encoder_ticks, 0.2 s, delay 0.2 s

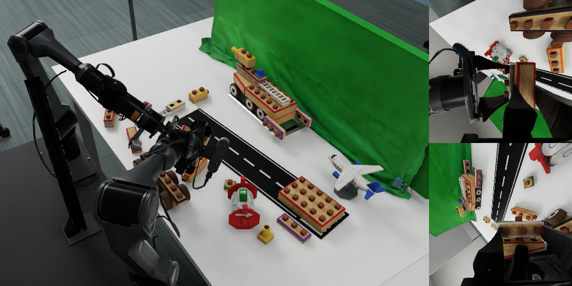R joints 41 72 -46 3 25 100, 256 -69 173, 51 48 -71, -68 -28 -68, 77. L joints -57 79 -43 72 5 61, 236 -18 169, 55 -64 -54, 30 75 -59, 31. Camera -192 -832 994, 41 62 -67, 84 -55 0
2509,2868,1521,2082,2328,3186,77,1402,2946,1563,2862,2110,2744,31

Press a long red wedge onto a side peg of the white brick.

2509,2868,1521,2082,2328,3186,35,1399,2948,1551,2862,2120,2739,0
